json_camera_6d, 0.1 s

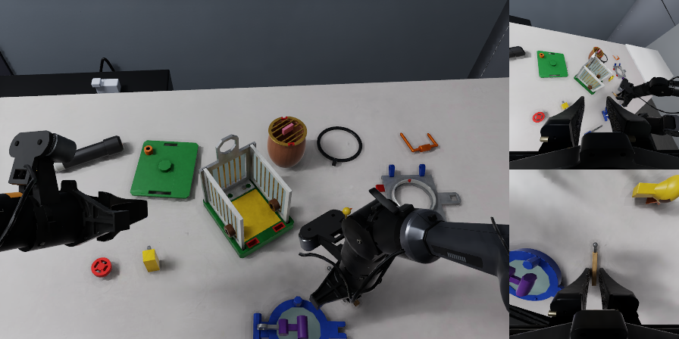R 154 197 726, 0 58 82, 84 -44 31, 17. L -164 49 559, 57 -5 82, 82 0 -57, 37. Camera 719, 0 -59 -81
{"right": {"position": [0.154, 0.197, 0.726], "rotation": [-0.537, -0.688, 0.489, 0.844, -0.438, 0.310], "gripper": 0.017}, "left": {"position": [-0.164, 0.049, 0.559], "rotation": [-0.024, -0.999, -0.039, 0.820, 0.003, -0.572], "gripper": 0.037}}

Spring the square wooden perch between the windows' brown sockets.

{"right": {"position": [0.154, 0.191, 0.719], "rotation": [-0.539, -0.686, 0.489, 0.843, -0.439, 0.311], "gripper": 0.022}, "left": {"position": [-0.163, 0.049, 0.559], "rotation": [-0.023, -0.999, -0.039, 0.820, 0.003, -0.572], "gripper": 0.038}}
